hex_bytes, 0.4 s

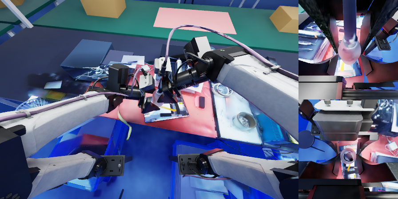R 39 360 218, -84 54 -1, -1 1 100, 53. L 34 408 218, 97 25 1, 2 -2 -100, 80. Camera 542, -1 88 48, 100 1 0

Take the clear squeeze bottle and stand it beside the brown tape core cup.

7B87F877F7FB81D802DB179880C53D8797B57BF159
